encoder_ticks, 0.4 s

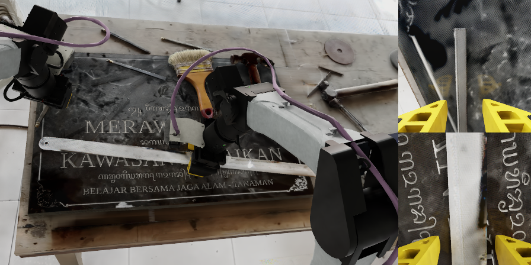R joints 20 115 80 -48 -16 -68, 355 -134 30, 0 30 -95, 100 -2 -1, 47. L joints -16 125 94 -41 -1 -4, 467 179 30, 30 -6 -95, -21 -98 0, 31. Camera 2 7 719, 51 -19 -84, -1 -98 22
2270,3362,2959,1497,1862,1269,47,1865,3469,3117,1581,2033,2005,31

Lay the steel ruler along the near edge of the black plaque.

2270,3362,2956,1502,1868,1267,0,1867,3470,3113,1578,2038,2006,0
